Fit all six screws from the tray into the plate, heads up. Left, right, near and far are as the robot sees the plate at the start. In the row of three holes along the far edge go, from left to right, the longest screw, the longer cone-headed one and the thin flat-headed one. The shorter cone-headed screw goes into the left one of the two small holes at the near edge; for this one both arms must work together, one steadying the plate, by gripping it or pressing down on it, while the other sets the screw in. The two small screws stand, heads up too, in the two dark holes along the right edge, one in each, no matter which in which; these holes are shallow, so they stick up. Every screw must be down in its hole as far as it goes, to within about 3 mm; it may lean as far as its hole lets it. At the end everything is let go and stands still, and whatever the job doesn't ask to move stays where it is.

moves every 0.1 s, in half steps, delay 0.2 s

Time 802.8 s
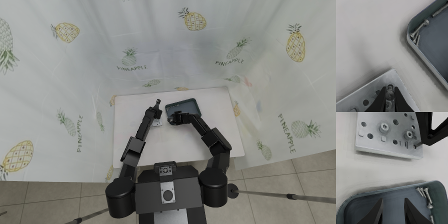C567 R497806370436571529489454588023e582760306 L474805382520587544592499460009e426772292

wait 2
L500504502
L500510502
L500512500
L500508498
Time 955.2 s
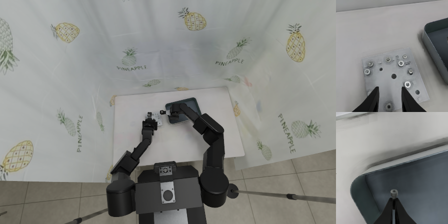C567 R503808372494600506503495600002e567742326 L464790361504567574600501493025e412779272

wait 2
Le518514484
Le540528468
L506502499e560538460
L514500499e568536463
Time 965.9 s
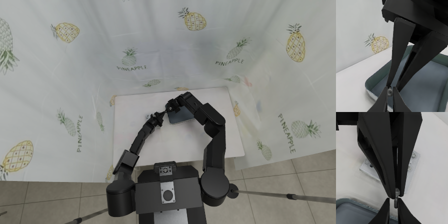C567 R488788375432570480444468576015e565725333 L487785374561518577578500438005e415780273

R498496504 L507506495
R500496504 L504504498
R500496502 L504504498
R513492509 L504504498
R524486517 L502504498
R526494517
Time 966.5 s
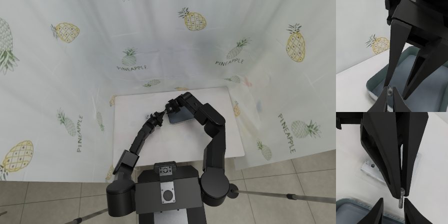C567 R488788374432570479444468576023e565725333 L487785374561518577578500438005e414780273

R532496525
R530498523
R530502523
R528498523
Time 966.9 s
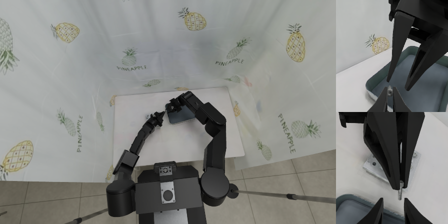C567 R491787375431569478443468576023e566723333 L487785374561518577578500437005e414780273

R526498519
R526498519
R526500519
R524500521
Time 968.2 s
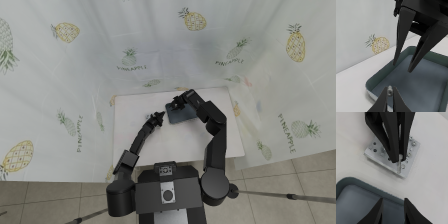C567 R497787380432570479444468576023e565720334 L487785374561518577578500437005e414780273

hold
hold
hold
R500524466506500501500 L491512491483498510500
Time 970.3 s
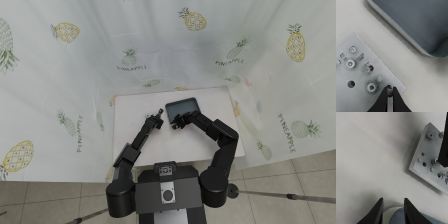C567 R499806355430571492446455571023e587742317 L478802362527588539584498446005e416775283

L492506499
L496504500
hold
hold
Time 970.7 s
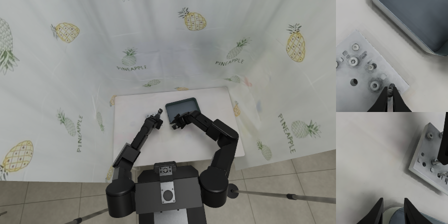C567 R499806355430571492446455571023e587742317 L477803362526588539585498447005e415775283

L500502496
L501504494
L503510494
L501514494
L501518494
L499520492e490496499
L499516492e490494501
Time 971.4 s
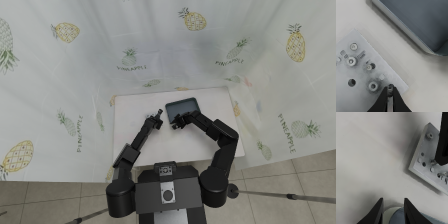C567 R499806355430571492446455571023e587742317 L477804362527588539585498447005e415775282

L496508496
hold
L502496502
L502496502
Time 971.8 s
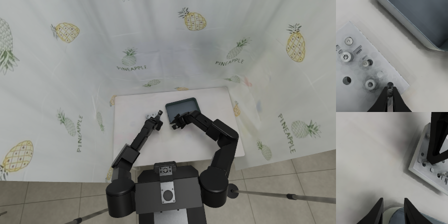C567 R499806355430571492446455571023e587742317 L477807360526589538585498447005e414775282

L502498502
hold
L502504502
L504510504
L502510502
L504504500
L506498501
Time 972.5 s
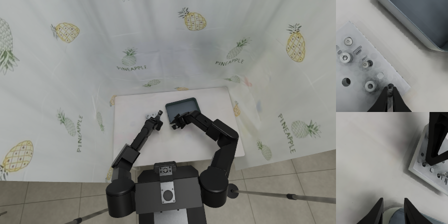C567 R499806355430571492446455571023e587742317 L477808361526588539585498448005e414775282

L506498501
L504498500
L504498500
hold
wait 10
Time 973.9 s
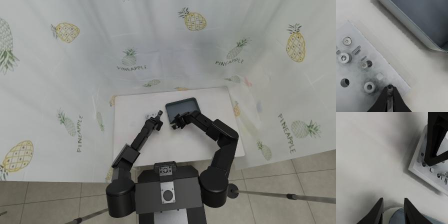C567 R499806355430571492446455571023e588741317 L477808361526589538585498448005e414775282

R524464503 L502502502
R550428505 L504502504
R585422515 L502502504
R609444519
R618472510 L498500504500500500514
R616480508 L498498504500500500511
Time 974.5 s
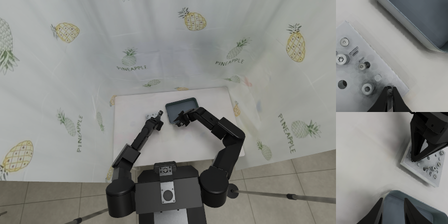C567 R508794357429570492447454571023e595734316 L477809361526589538585497447005e414775282

R574490506 L497474510500500500507
R532502499 L498448516
R501508492 L497434514517482494533e494496501
R499508492 L498432502531464489533e503520470
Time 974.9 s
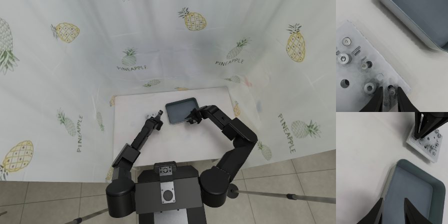C567 R526789359429570494448454572023e605727310 L476808361525590537585498447016e414775282

R499508494500498498517 L500442480533462491520
R499508494500498498517 L508466463528462487500
R499504494498498500510 L514462465528462485500
R499504494 L511452473530462487500
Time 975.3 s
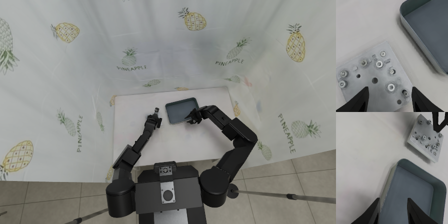C567 R526789359429571494448454572030e605727310 L473795365515580558595505469048e415776281

R500504498 L510472479517480490500
L514498481503498492500
L499508488
L499508488
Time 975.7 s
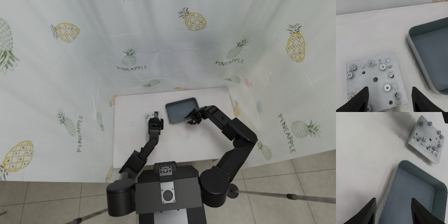C567 R526790359429570493447454572039e605727311 L474787362503566575600502494048e424783273

L499508488
L497508488
L497508492
L496504498
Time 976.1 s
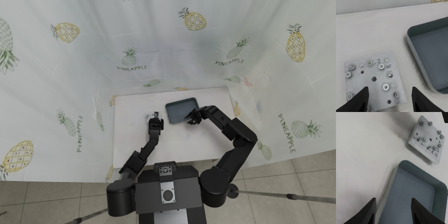C567 R526790359429571493447454572039e605727311 L475788361504566575600501493048e424783273

L496502500
L496500500
hold
hold
L496502500
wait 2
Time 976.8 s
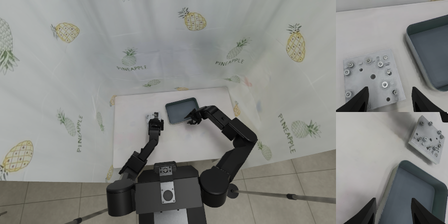C567 R526790359429571493447454572039e605727311 L475788360505567574600500493048e424783272

hold
hold
hold
hold
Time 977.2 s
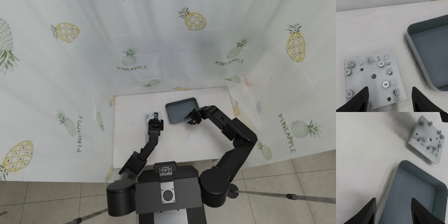C567 R526790359429571493447455572039e605727311 L474788360505567574600500493048e424783272

hold
hold
hold
hold
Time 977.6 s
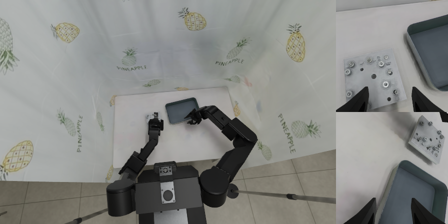C567 R526790359429571493447455572039e605727311 L474788360505567574600500493048e424783272

hold
hold
hold
hold
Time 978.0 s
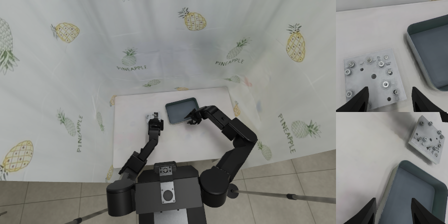C567 R526790359429571493447455572039e605727311 L474788360505567574600500493048e424783272

done
